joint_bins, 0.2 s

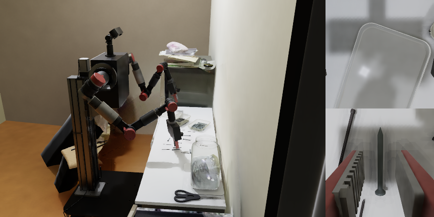R joints 135 -94 -106 -75 10 110 -3, 437 -180 32, 16 7 -99, 37 -93 -1, 21. L joints -107 -83 106 -133 -7 129 -22, 401 412 139, 33 1 -94, 2 -100 0, 70. Camera 517 -1775 859, -10 93 -34, 99 10 0

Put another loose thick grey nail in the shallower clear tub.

127 128 128 128 128 127 128 71 128 128 128 128 128 128 128 255
